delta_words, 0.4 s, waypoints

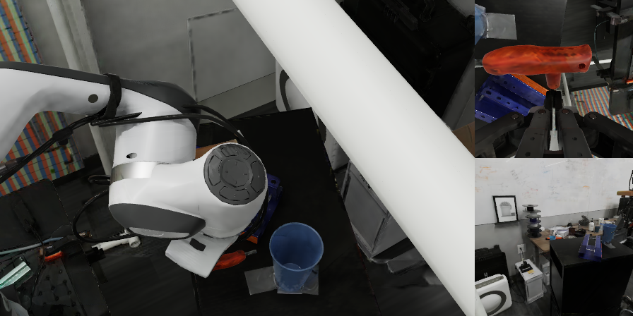R -51 857 437, -14 95 27, -95 -6 -30, 5. Camera 1035, 0 82 57, 100 0 0

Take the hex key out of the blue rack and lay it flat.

R right 13 down 100 near 3 tipaway 12 ccw 4 tipleft 1 close 5
